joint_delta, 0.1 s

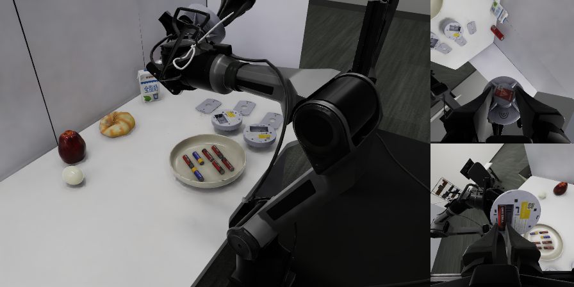R joints 38 88 -92 47 59 -15, 231 52 405, 9 87 -48, 72 -39 -57, 13. L joints -8 62 -50 -84 51 -42, 268 98 378, 49 -86 -17, 68 25 69, 43. Camera -159 683 651, 43 -67 -60, -84 -54 -1

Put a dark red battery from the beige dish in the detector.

R506485528525434481487 L497499500503509505477
